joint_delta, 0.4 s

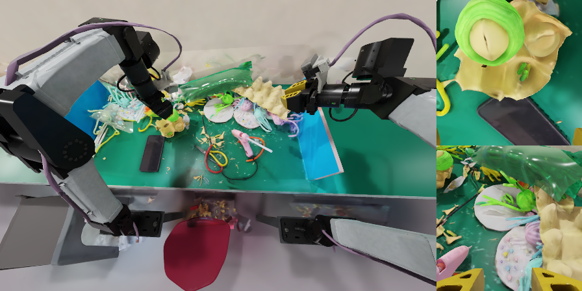R joints -2 86 68 -29 -48 -37, 380 -196 225, 47 74 -48, 84 -55 -1, 29. L joints -11 119 113 -86 -1 27, 382 239 142, -2 1 -100, -61 -79 0, 79. Camera 57 -3 550, 42 3 -91, 4 -100 -2

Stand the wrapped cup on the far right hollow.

R500500500500500500501 L503481492497502512501
